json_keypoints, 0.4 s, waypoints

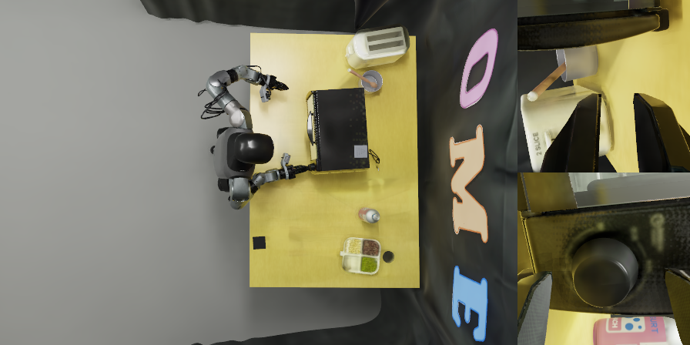R 293 -37 73, 95 28 -11, 14 -10 98, 53. L 181 314 115, 91 -19 -38, -37 8 -93, 14. Camera 32 -99 1988, 2 2 -100, 100 4 2
{"right": {"points": [178.2, -70.6, 86.1, 287.4, -33.2, 37.0, 297.9, -40.5, 108.5]}, "left": {"points": [72.4, 337.4, 160.8, 174.7, 315.7, 99.5, 187.4, 312.8, 131.3]}}

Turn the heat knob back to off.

{"right": {"points": [166.7, -78.6, 90.0, 273.8, -20.9, 59.0, 288.8, -65.7, 116.2]}, "left": {"points": [72.4, 337.5, 160.8, 174.5, 315.7, 99.1, 187.5, 312.8, 131.6]}}
